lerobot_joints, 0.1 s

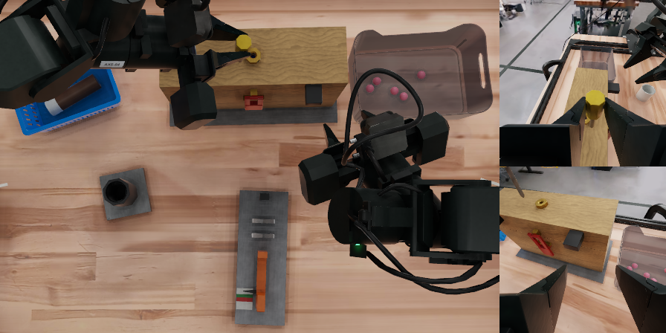R joints -2 86 56 -31 43 59, 129 -126 159, 71 32 -63, 34 -93 -9, 50. L joints 32 96 75 -12 20 12, 212 14 233, 14 -85 -51, -99 -16 0, 18. Camera 2 1 858, 11 0 -99, 0 -100 0
{"right_j1.pos": -2.0, "right_j2.pos": 85.7, "right_j3.pos": 56.4, "right_j4.pos": -30.8, "right_j5.pos": 43.3, "right_j6.pos": 58.9, "right_grip.pos": 62, "left_j1.pos": 32.2, "left_j2.pos": 95.6, "left_j3.pos": 75.0, "left_j4.pos": -11.7, "left_j5.pos": 20.0, "left_j6.pos": 12.0, "left_grip.pos": 23}

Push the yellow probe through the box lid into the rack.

{"right_j1.pos": -2.0, "right_j2.pos": 85.7, "right_j3.pos": 56.4, "right_j4.pos": -30.8, "right_j5.pos": 43.3, "right_j6.pos": 58.9, "right_grip.pos": 62, "left_j1.pos": 32.6, "left_j2.pos": 96.6, "left_j3.pos": 74.7, "left_j4.pos": -8.4, "left_j5.pos": 20.7, "left_j6.pos": 11.4, "left_grip.pos": 0}
